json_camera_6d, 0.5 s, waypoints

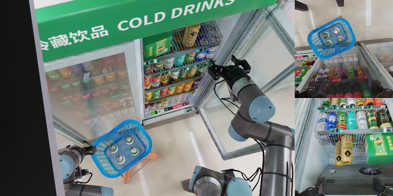R 300 -157 935, -18 -65 74, -98 20 -7, 88. L -306 241 1083, -5 1 100, -99 16 -5, 87. Camera 1302, 0 -34 -94
{"right": {"position": [0.300, -0.157, 0.935], "rotation": [0.103, 0.731, 0.674, -0.977, 0.201, -0.068], "gripper": 0.088}, "left": {"position": [-0.306, 0.241, 1.083], "rotation": [0.156, 0.988, 0.002, -0.986, 0.156, -0.055], "gripper": 0.087}}

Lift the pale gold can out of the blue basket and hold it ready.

{"right": {"position": [0.286, -0.191, 0.939], "rotation": [0.067, 0.631, 0.773, -0.980, 0.186, -0.066], "gripper": 0.088}, "left": {"position": [-0.269, 0.302, 1.283], "rotation": [0.039, 0.989, -0.139, -0.999, 0.038, -0.011], "gripper": 0.087}}
